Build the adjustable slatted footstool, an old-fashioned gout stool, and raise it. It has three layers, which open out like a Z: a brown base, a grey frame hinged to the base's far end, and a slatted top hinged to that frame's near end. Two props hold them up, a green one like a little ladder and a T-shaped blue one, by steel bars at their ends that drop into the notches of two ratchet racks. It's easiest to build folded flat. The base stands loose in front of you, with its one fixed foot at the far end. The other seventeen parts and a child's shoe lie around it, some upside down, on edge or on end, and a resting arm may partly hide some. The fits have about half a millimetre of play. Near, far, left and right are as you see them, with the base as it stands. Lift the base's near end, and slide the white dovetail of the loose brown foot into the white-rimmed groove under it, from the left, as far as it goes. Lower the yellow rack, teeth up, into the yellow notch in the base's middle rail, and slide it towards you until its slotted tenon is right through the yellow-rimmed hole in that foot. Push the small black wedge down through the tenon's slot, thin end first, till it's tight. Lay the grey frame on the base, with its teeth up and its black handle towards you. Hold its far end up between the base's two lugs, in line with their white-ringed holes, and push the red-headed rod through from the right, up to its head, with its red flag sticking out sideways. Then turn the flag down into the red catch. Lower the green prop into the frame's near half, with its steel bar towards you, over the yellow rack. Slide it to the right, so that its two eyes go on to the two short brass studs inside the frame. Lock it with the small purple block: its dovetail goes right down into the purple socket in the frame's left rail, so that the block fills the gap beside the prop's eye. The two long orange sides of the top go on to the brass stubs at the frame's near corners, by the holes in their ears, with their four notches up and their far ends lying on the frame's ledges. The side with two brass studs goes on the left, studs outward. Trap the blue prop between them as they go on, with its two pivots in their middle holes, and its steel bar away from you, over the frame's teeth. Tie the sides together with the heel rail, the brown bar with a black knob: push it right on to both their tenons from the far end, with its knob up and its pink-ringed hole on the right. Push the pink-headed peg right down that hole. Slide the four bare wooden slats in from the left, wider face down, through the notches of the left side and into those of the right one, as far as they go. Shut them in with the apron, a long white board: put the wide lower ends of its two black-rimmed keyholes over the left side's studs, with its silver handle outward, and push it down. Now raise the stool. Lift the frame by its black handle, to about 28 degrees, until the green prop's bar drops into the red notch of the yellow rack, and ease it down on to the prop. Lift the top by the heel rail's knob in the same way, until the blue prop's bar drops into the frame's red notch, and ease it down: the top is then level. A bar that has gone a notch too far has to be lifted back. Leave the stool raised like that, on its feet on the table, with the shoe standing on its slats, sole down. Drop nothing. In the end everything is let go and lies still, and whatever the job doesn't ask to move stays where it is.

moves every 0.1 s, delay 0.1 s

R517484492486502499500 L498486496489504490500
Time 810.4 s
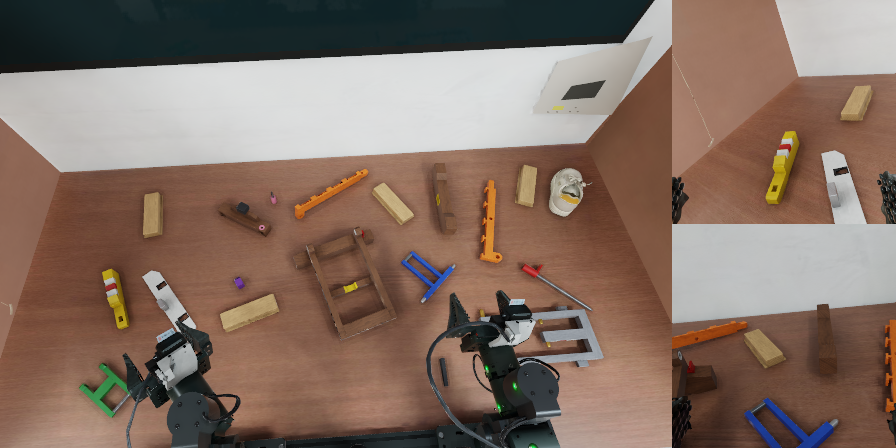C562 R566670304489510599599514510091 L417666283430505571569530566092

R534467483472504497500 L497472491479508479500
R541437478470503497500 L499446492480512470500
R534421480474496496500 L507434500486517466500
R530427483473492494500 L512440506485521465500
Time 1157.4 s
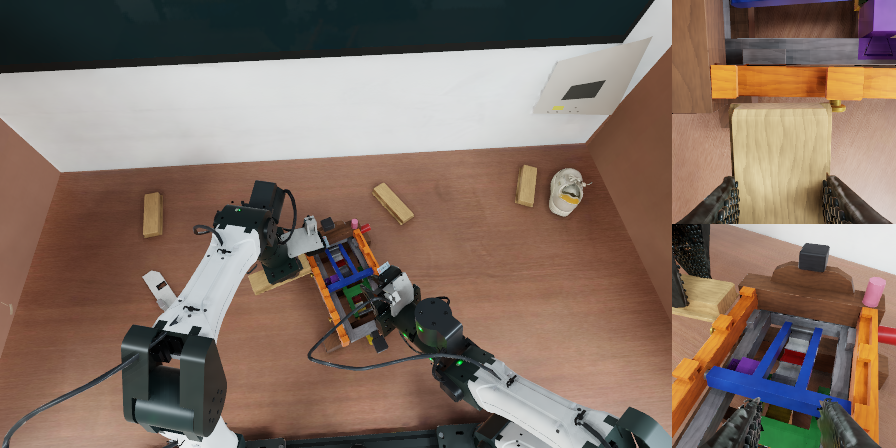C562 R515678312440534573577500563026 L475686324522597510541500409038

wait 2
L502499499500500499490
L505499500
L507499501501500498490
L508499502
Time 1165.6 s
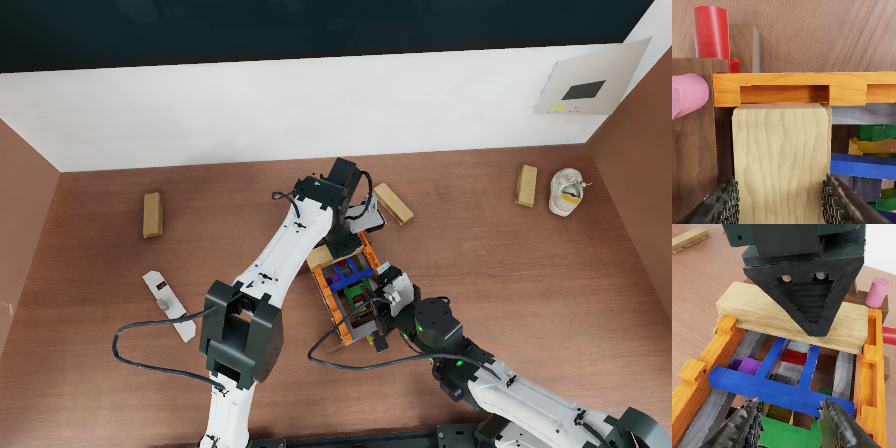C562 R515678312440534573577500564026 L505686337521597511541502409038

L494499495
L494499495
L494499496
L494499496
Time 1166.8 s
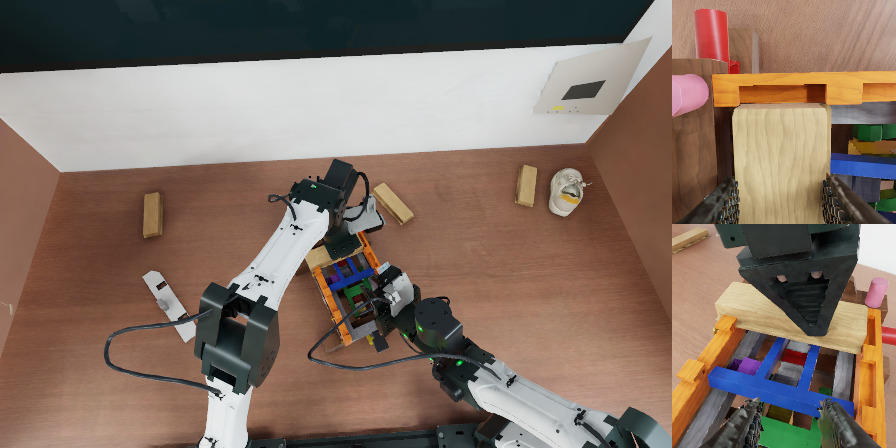C562 R515678312440534573577500564026 L505686337523596512541502409038

L499499498
L499499498
hold
hold
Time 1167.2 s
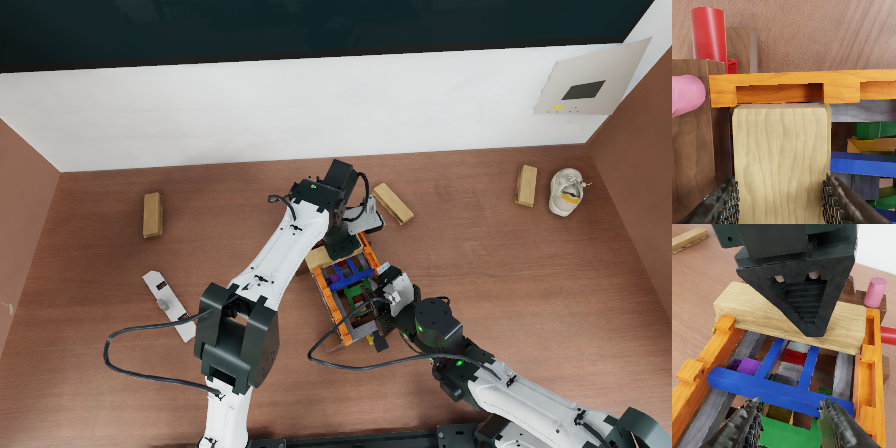C562 R515678312440534573577500564026 L505686337523597512540502408038

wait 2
L502499501500499499490
L504498503501499499490
L506499504501500498490
L508499505501499497490
L509499506502499497490
L508499506501499497490
L507499505501499497490
L507499505501499497490
L507499505501499497490
L507499505501499497490
L507499505
L506499504
L506499504
L505500503
L505500503
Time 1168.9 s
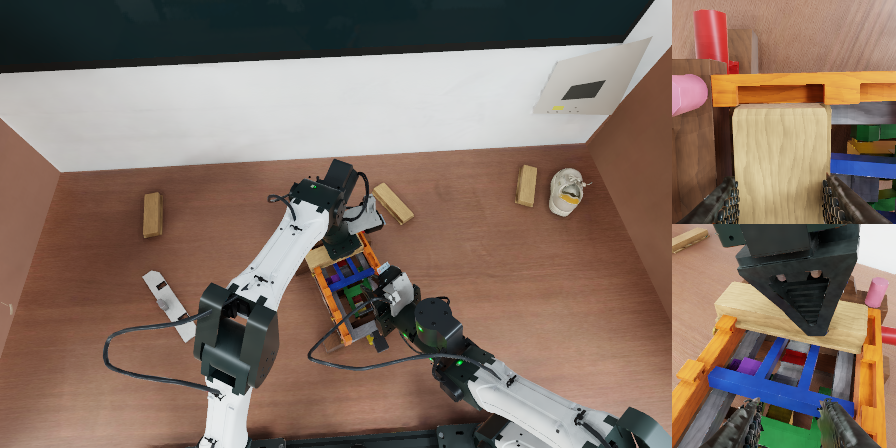C562 R515678312440534573577500564026 L505686337524596512541502409038

L505500502
L504500502
L504500502
L504500502
L504500502
L504500501
L504500501
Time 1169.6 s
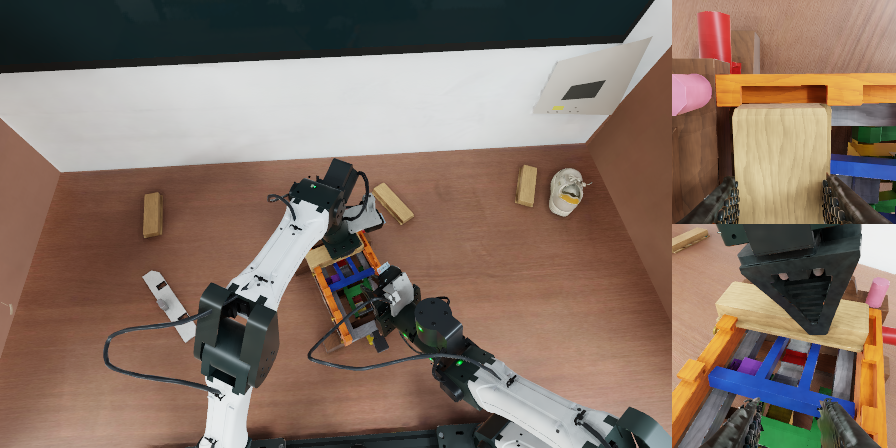C562 R515678312440534573577500564026 L505686337524596512542501409038

L504501500500502499490
L504501498500503499490
L503501499500503499490
L503501499500503499490
L503501499500503499490
L503501499500503499490
L503501499500503499490
L503501499500503499490
L503501499
L503501499
L502501499
hold
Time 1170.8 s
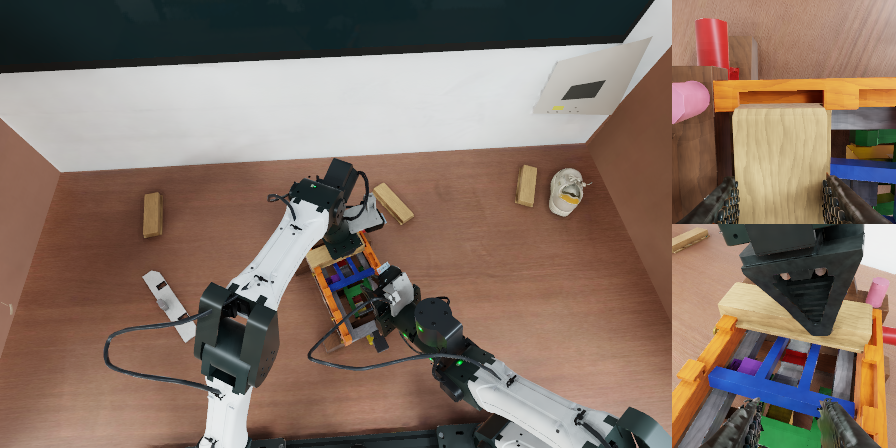C562 R515678312440534573577500564026 L506685338526596512540501409038

L499501498
L497502498
L497502498
L497502498
L497502498
L497502499
L497502499
L497502499
L497502499
L497502499
L497501499
L498501499
L498501499
L498501499
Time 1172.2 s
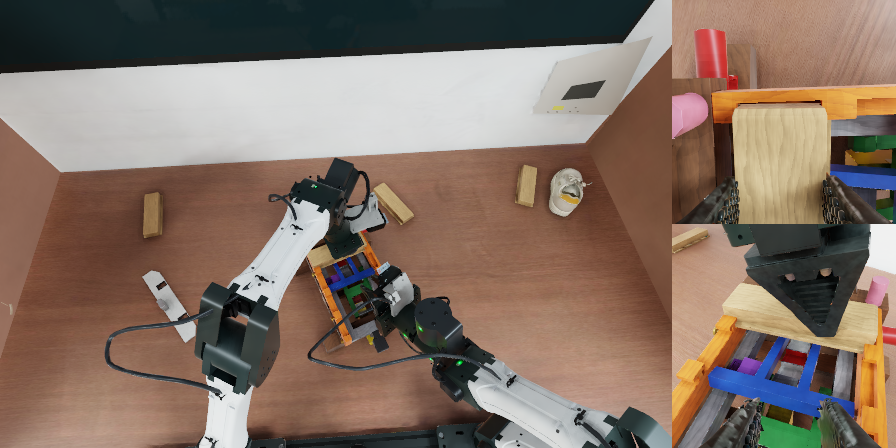C562 R515678312440534573577500564026 L507685338526596513540501408038

L498501499
L500501500
L502502502501500500490
L502502503
L502502501
L502502501
L502502501
L502502501
L502502501
L502502501
L501502501
L501502501
L501502501
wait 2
L503500502
L504499503
L504499503
L504499503
L504499503
L504499503
L504499503
L504499503
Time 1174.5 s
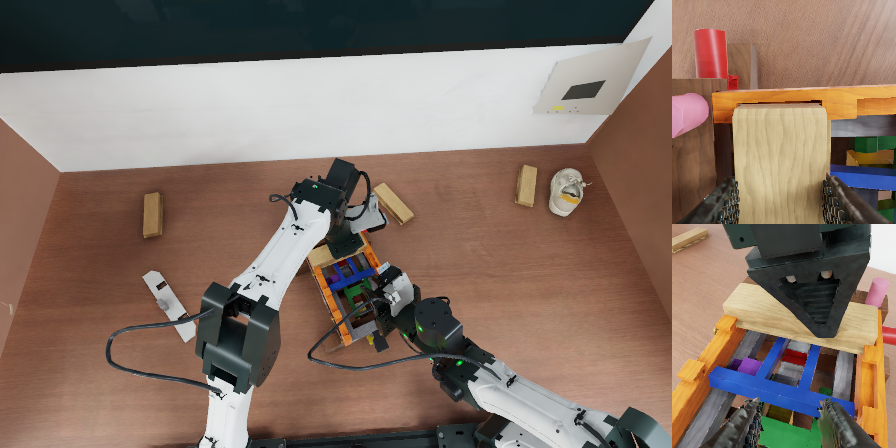C562 R515678312440534573577500564026 L507686338526596513539501408038

L504499503
L504499503
L501499501500500500514
L499499500500499500512
L499500500500499500510
L494499501
